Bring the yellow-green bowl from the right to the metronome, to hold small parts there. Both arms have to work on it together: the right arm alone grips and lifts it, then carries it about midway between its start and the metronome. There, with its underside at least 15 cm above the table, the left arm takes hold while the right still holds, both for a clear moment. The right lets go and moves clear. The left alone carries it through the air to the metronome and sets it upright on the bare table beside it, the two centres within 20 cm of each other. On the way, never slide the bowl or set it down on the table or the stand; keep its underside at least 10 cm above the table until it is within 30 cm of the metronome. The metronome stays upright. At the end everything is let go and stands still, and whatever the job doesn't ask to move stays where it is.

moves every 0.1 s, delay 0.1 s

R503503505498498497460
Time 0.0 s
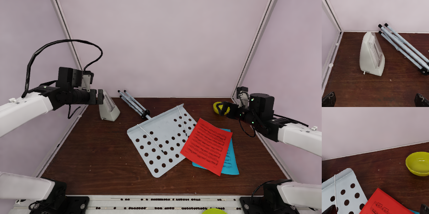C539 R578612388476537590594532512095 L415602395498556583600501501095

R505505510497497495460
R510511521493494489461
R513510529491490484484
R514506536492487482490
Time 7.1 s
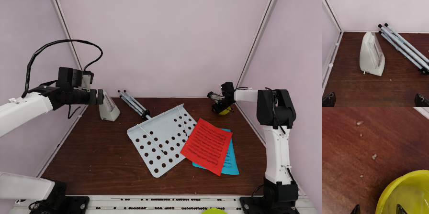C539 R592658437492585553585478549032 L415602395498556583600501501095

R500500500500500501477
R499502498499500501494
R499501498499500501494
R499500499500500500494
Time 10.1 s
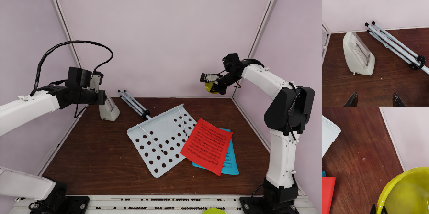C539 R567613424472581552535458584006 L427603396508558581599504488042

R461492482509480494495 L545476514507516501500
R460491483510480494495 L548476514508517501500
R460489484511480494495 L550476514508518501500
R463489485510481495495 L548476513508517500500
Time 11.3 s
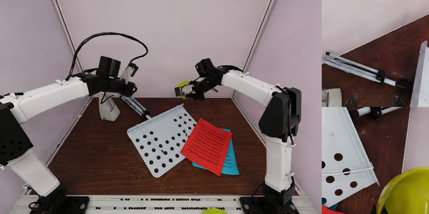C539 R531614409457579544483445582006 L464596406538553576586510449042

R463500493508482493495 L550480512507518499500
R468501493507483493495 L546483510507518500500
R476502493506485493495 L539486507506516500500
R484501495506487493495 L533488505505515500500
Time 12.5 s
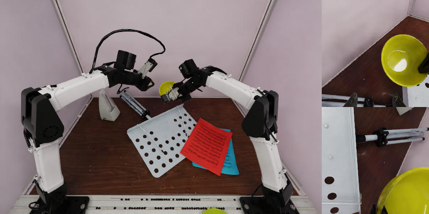C539 R512615406451578538454439565006 L486593414558548566568516428042

R495501494501494497495 L514495497502507500500
R497500495501495498495 L512494496502506499500
R499500496501496498495 L510492495502505499500
R499500497501497498495 L510492495502504499500
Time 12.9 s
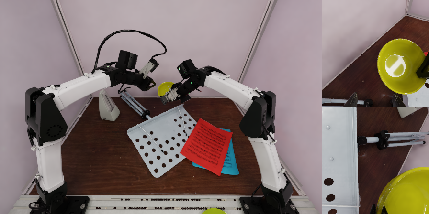C539 R511615405451579537451440563006 L488593414559549564566516427042

R499500497500497499495 L509492496502504499500
R499499497 L508492496502504499500
R499499498 L505494498
L502498500
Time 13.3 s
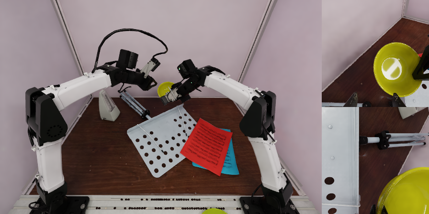C539 R511615405451579537450440562006 L490591413562547563564517425042

hold
hold
hold
hold
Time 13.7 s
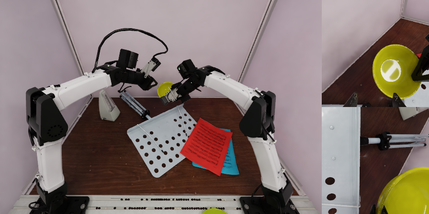C539 R511615405451579536449440562006 L490591413562547562563517424042

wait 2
L506504508
L513508515
L521515523499499499500
L523522525
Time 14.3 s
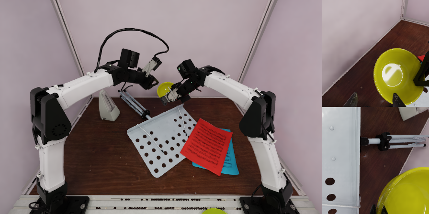C539 R510615404451579536449440562006 L493592417563546563563517424042

L522522522
L514514515
L510509511
L507506509
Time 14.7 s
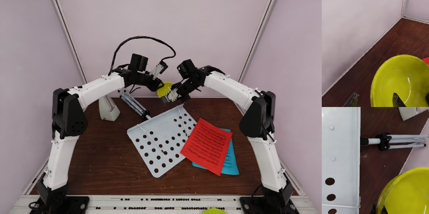C539 R510615404451579536449440562006 L499599422563548561562517423042

L507505510499498499500
L506509509
L505510508
L502510505
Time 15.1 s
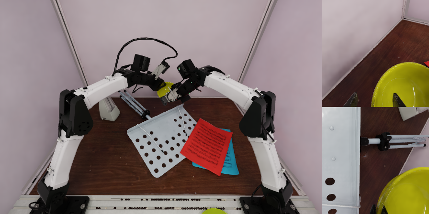C539 R510615404451579536449440562006 L502600425563547562562517423042

L503507504
L503506504
L504506505
L503507504
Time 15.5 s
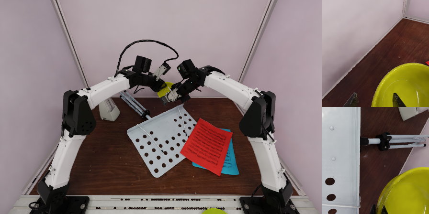C539 R510615404451579536449440562006 L503602427563547561562517423042

L501506503
L499504501
L499502501
L499501501
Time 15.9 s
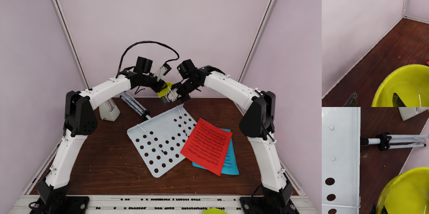C539 R510615404451579536449440562006 L504604427563547561562517423042

hold
hold
L499502501
L499502501
L499502501
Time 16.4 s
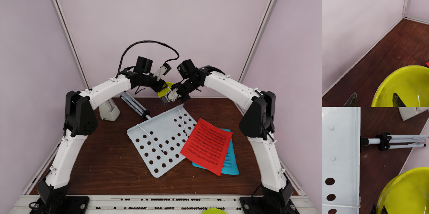C539 R510615404451579536449440562006 L504603427563547561563515424042

hold
hold
hold
hold
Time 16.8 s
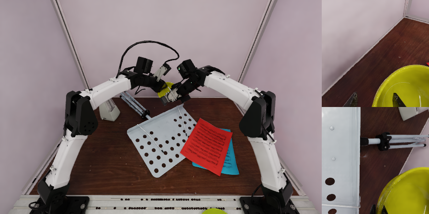C539 R510615404451579536449440562006 L504604428563548562563515424042

L500500500501501500460
L500500500501501500460
L500500500500501500476
L499500501500499499492
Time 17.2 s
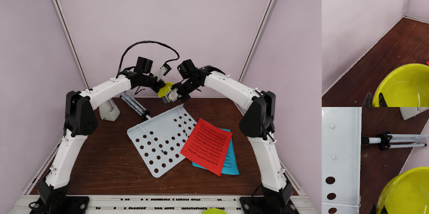C539 R511615405451580536448440561006 L504604427563548561562516423009

R498499500 L499499501500499499492
R498499500 L499499501500499499492
R498499500
R498499500
R498499500
R498499500
hold
R498499500
R498499501
R498498501 L499498501
R498498501 L499498501
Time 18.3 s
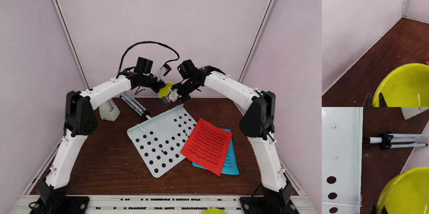C539 R511616404452580536448441562006 L504605427563548561562515423009

R498498501 L499498501
R498498501 L499498501
R498498501 L499498501
R498498501501500501529 L499498501
R498498501501500501529 L499498501
R498498500501499500523 L499498501
R505503498500499497500 L500497499
R510506498499499495500 L501497498
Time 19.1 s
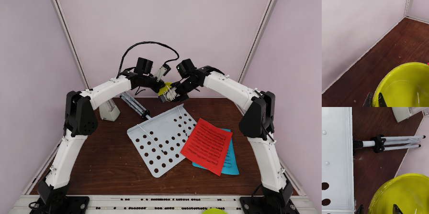C539 R508613405448577537452437562034 L504605428562548562564514425008

R510508498499499495500 L501497498
R514501495499499495500 L500497498
R517494491499499495500 L500497499
R523483485499499496500 L500497499
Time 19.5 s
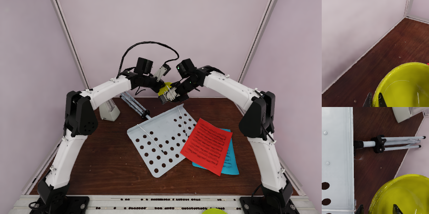C539 R508614404448577537451438562034 L504605428562548562564514425008

R529470480500500497500 L500497499
R530464480 L500497499
R539469479501504499500 L493498497500499500493
R545483480500508498500 L487499495499497499493
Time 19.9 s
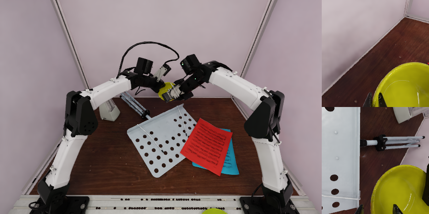C539 R513606400449577537451438561034 L504605428562548562564515424008

R547497481498511497500 L482499494498496498493
R548498488500514498500 L470491492498492496493
R547497493502517499500 L461481492499489494493
R547498496502518499500 L453478493498486493493
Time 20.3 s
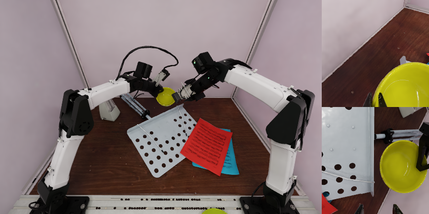C539 R526604393453580538454441566034 L500612424560554559564513424008

R543498498502518500500 L448477495499485492493
R539498499502518500500 L448482496498484492493
R537501499502519499500 L448491493496484493493
R528502500502515499500 L463492497497487494493
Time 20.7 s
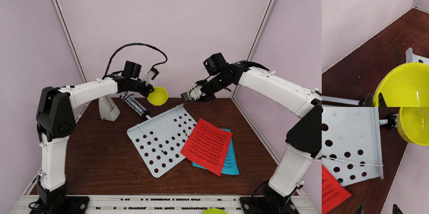C539 R538603390460579545465441572034 L484608420554554564573506432008

R523502502502513499500 L462493496497487494493
R519502503502511499500 L460494495497487494493
R519504503501511499500 L451498491495486495493
R517503502501510499500 L460494495497488495493
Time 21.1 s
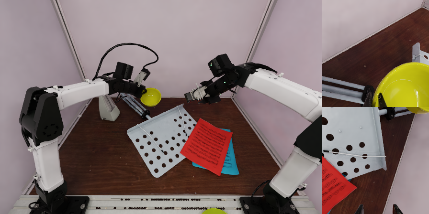C539 R542603389464579549470440575034 L474610417550556566580501439008

R514501503501508499500 L460492495498487495493
R511501503501506499500 L459497491496487495493
R510502503501505499500 L452503488494486496493
R509502503501505499500 L460500492496488496493
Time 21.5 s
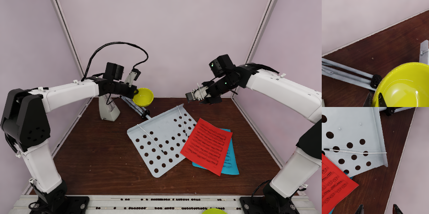C539 R543603389465579550473440576034 L464609415546556569584498446008

R509502503501505499500 L460499491495487496493
R508501503501504499500 L460503488494487496493
R505500502 L453508485492486496493
R502500501 L460508488493488497493
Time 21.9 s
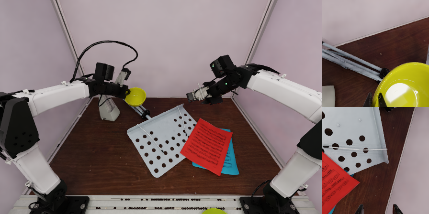C539 R546603390468579552475440576034 L451608412539557572590493456008

L460507487492488497493
L460509485492488497493
L453513482490486497493
L462512485491489497493
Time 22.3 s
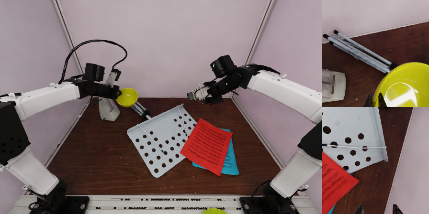C539 R546603390468579552476440576034 L440608409533559574594490467008

L464512484491489496493
L464516483491489496493
L457522479489488496493
L466517483491490496493
